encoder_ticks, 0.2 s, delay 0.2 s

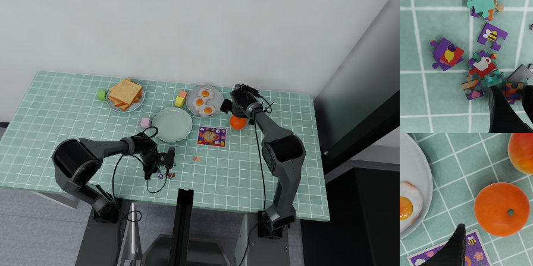R joints 24 112 -87 -13 60 53, 404 -168 101, 23 -10 -97, -40 -92 0, 99. L joints -38 91 -36 -1 40 54, 173 165 15, 0 1 -100, -100 2 0, 24. Camera -153 -37 979, 46 3 -89, 9 -100 2
2323,3328,1061,1895,2735,2652,99,1620,3081,1641,2040,2502,2666,24

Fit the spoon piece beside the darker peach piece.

2323,3328,1061,1895,2735,2652,100,1621,3053,1624,2040,2547,2666,18
